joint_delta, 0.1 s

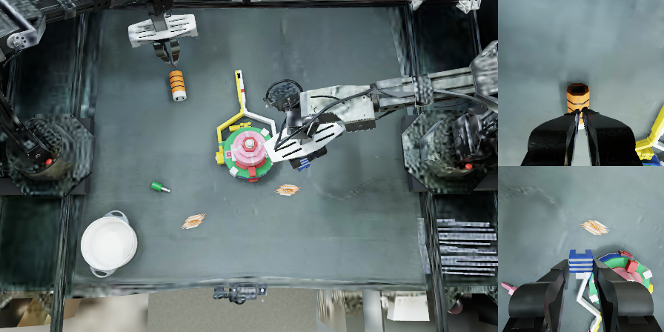R joints 2 4 14 8 74 66, -47 -114 147, -12 -5 -99, -40 91 0, 24. L joints 45 15 16 -13 66 -50, 221 181 72, -23 -7 -97, 19 -98 2, 0. Camera -264 -1 990, 24 0 -97, -1 -100 0

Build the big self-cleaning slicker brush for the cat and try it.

R466555434502526491476
